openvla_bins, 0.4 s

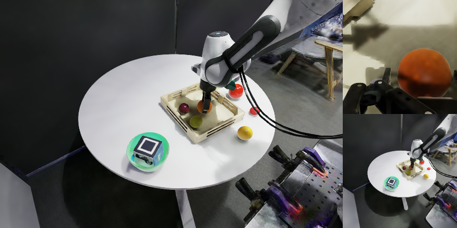R 159 -35 871, -1 72 70, -11 69 -71, 88. Camera 622, 1 -71 -70

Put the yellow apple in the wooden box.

161 119 73 128 128 128 255
